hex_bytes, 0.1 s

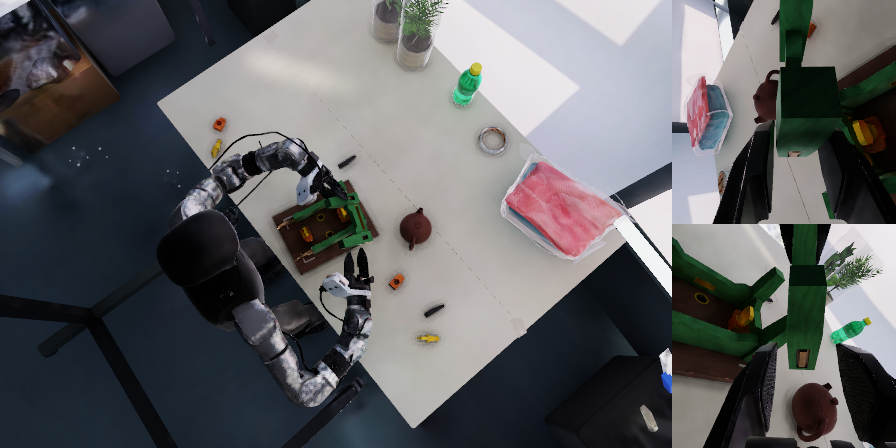R 42 1105 218, -2 13 99, 65 -75 11, 38. L 2 1089 353, 68 50 -54, -65 75 -12, 26. Camera 1257, -1 97 26, 100 1 0

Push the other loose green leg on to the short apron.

7E07F48138657E98615308248567AB8037FA802FFF
